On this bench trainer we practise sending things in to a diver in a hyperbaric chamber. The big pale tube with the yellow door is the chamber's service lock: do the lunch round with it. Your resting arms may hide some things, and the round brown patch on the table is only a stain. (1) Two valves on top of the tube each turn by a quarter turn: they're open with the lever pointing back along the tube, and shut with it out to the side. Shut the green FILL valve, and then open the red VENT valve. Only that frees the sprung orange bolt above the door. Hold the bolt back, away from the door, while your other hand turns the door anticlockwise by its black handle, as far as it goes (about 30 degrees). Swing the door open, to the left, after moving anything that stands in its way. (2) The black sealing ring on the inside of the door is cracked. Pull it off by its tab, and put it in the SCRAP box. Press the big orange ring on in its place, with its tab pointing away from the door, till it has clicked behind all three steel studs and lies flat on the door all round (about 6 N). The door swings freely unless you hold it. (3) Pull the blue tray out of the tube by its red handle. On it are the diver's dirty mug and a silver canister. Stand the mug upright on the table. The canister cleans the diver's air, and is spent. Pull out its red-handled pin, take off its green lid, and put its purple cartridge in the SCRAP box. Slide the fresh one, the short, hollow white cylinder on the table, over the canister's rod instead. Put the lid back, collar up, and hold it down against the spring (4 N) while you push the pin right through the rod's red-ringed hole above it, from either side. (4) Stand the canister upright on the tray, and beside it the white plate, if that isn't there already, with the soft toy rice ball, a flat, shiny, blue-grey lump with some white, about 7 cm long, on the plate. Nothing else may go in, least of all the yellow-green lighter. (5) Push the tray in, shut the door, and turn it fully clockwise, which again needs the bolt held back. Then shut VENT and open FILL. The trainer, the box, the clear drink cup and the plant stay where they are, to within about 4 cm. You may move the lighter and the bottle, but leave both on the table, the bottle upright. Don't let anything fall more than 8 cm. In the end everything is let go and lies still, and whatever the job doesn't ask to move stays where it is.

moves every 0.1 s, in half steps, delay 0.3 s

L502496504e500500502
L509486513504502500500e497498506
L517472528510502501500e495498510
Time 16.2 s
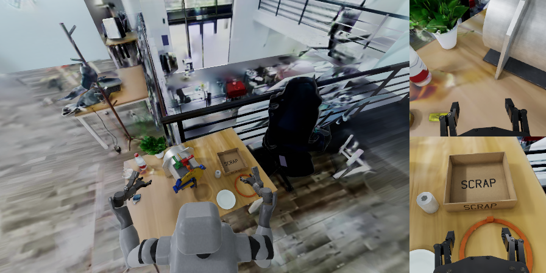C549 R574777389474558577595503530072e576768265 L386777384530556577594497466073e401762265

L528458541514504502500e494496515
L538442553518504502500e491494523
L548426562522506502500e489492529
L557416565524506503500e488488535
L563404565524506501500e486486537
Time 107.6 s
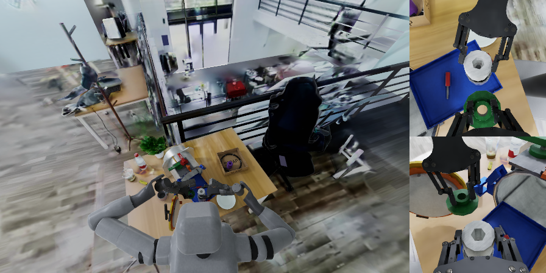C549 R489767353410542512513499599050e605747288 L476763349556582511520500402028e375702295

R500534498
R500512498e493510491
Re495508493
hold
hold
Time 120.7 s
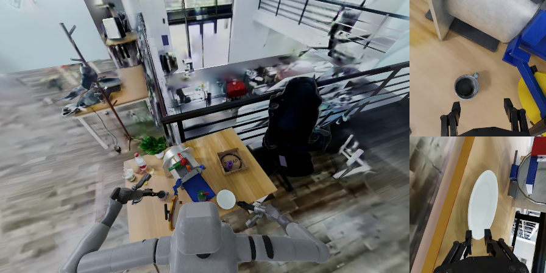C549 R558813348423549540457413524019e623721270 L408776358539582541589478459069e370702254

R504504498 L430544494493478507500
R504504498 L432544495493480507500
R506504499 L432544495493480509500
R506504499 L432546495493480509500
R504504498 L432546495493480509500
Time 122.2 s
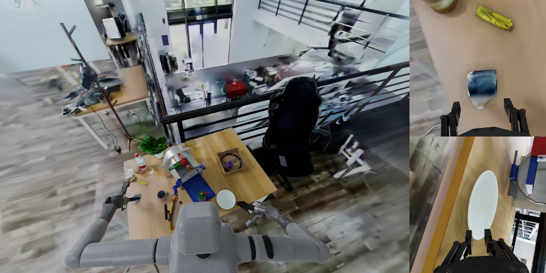C549 R558813348423549540457413524019e623721270 L356808356495592539599500514069e369703264

R506504499
R504504498
R504504498
R506504499
R506504499
R504504498
R504504498
R506504499
R506504499
R498520502 L501512506500502500500
R489534505 L503524510
R481534508 L503532512500504502500
R481526512 L502534514
R482514514 L502534514500504500500
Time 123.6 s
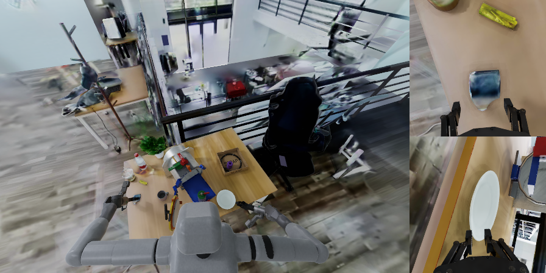C549 R557815348423549540457413523019e622723270 L356810357495592539599499514069e369703267

R483508512 L502534514
R491506507500500498489 L499532512500504502500
R496506502500500498489 L503532512
R502506502500500498485 L499518506500502500477
R500506502500500498492 L500506500500502500477
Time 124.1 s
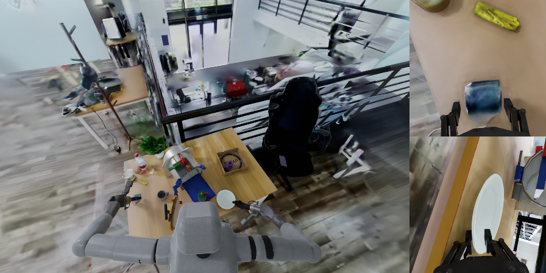C549 R551819351423549540457413524017e619730271 L357818361496592539599500511069e369705274

R502506500 L498502500500500500485
R504506498 L502502498500500500495
R506492497502500500500 L502502498500500500495
R506478497504500504497 L502502498500502500495
R506466499503500506497 L502484498500502500505
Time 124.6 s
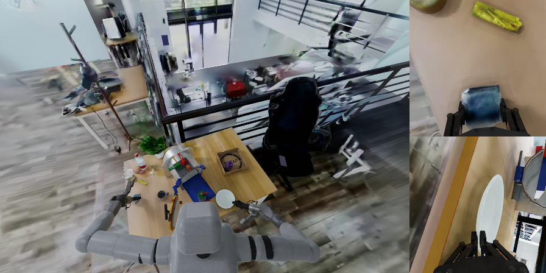C549 R550819352423549541457413523003e619731271 L356821362496592539600500510051e370706277

R508466499503500506497 L502466498
R506466499503500506497 L500454504
R506468499503500506497 L499452506
R504480498 L499470506
R504494498 L499486506
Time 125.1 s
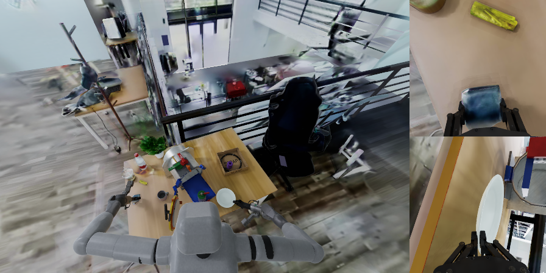C549 R551813351421544542461410521003e620727270 L357817361497592538600500509051e369705275

L498496502
R504498500 L498496502
R504500502 L498496502
R504500502 L498496502
L498496504
L498496504
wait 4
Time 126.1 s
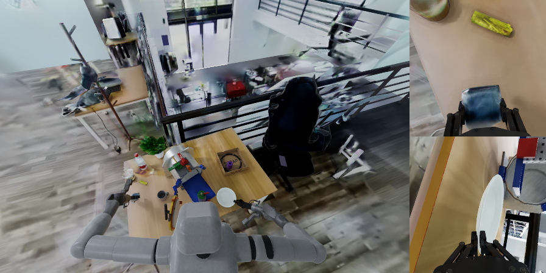C549 R551810351420542542463409520003e621725270 L357813362497592539600500509051e369704272

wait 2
R508502523500496500497 L519484510500502500500
R515502546500494500497 L540468521500506500500
R519488566502494500497 L561454529500512498500
R517478568502492500497 L565450527500514498500
R509464565504492498497 L568448526502514500500
R502454559502492500497 L568448522502514500500
R490448551502492500497 L571448516502514498500
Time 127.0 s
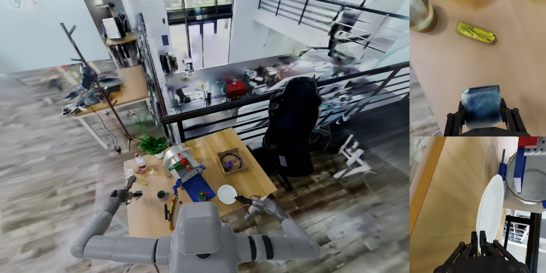C549 R554809359418543537462410519003e619730274 L365806366498592538600500504051e369704272

R484446553502492500497 L569448512502514498500
R473446547502492500497 L570448508500514498500
R465450546504492500497 L572450506500514498500
R453456543502490500497 L572450504502514500500
R447462542502490502497 L570452502502516500500
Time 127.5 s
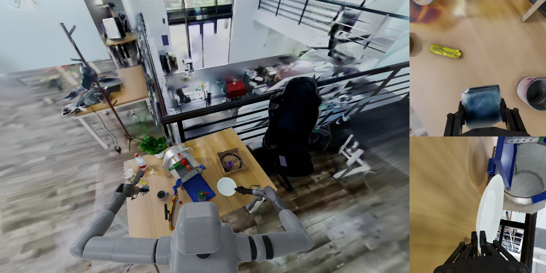C549 R553798372415543531460410516003e616733283 L381793369503592539600500492051e369703271

R439472542502490502497e478504556 L570454500500516498500
R433482541502490500497e473502561 L569456498500514498500
R430492535502490498497 L571456496502516500500
R424494528500490500497 L571456494502516500500
R423500502500494500497 L575456494500516500500
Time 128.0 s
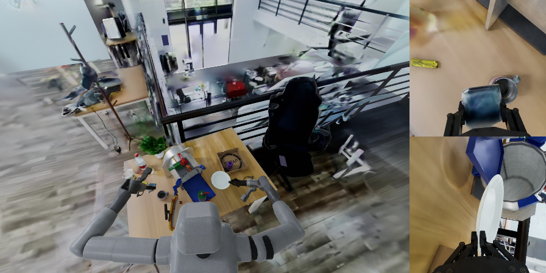C549 R540790382413542524459409512003e611736293 L398781369508592538598500480051e369702272

R424500482 L573458492500516500500
R428506464e502500496 L576458490502518500500
R430508460e502500496 L576460490502516500500
R437508471 L576462490500516500500
R437504483 L576464488500518500500
